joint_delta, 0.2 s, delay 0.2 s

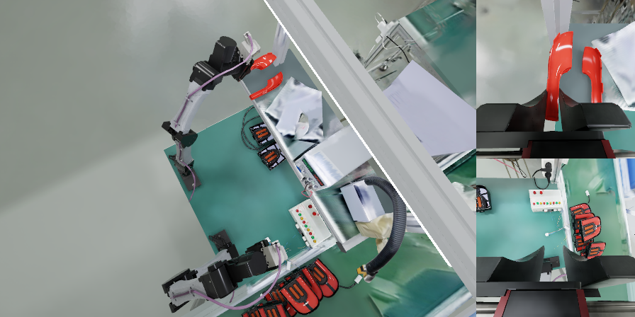R joints -3 50 91 -82 9 -4, 151 -268 340, 73 -20 -66, -12 -98 16, 41. L joints 23 107 140 -64 13 13, 434 384 397, 85 12 -52, 9 -99 -8, 23. Camera 124 -100 1252, 11 20 -97, 88 -48 0

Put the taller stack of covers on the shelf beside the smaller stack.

R500500500500500500501 L499499483506505500477
